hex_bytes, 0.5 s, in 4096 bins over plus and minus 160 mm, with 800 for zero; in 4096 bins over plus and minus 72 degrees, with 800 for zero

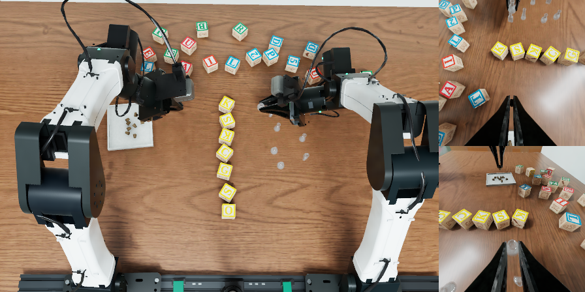R 120 808 391, -91 42 5, 3 -6 100, 16. L -82 778 375, 60 80 7, 7 4 -100, 7. Camera 877, 2 94 34, 100 -2 0

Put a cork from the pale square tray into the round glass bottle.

8C17BEA0D8507FE7D9DC89AE7C39E87F9A06801F5B
